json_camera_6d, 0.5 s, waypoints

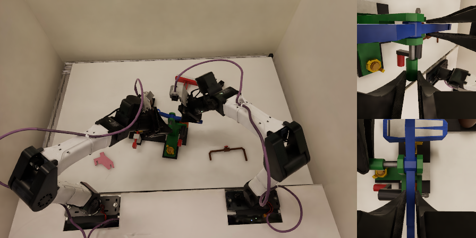R 17 -4 913, -74 25 62, 14 -85 51, 12. L -41 43 887, 72 -4 69, 65 -31 -70, 16. Camera 945, -1 -51 -86
{"right": {"position": [0.017, -0.004, 0.913], "rotation": [-0.655, -0.465, -0.595, 0.140, -0.849, 0.510], "gripper": 0.012}, "left": {"position": [-0.041, 0.043, 0.887], "rotation": [-0.242, -0.950, 0.197, 0.649, -0.309, -0.695], "gripper": 0.016}}

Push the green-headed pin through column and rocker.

{"right": {"position": [0.016, -0.003, 0.912], "rotation": [-0.650, -0.470, -0.597, 0.143, -0.848, 0.511], "gripper": 0.000}, "left": {"position": [-0.040, 0.038, 0.889], "rotation": [-0.242, -0.949, 0.203, 0.644, -0.313, -0.698], "gripper": 0.000}}
